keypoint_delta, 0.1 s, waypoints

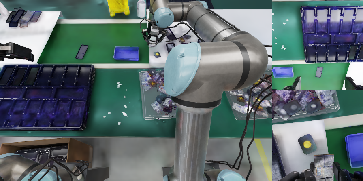R 103 655 669, -1 100 0, -99 0 14, 42. L -366 347 292, -2 90 45, -100 -2 1, 87. Camera 763, 0 89 46, 100 0 0

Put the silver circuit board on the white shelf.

R535532539488499501515500498
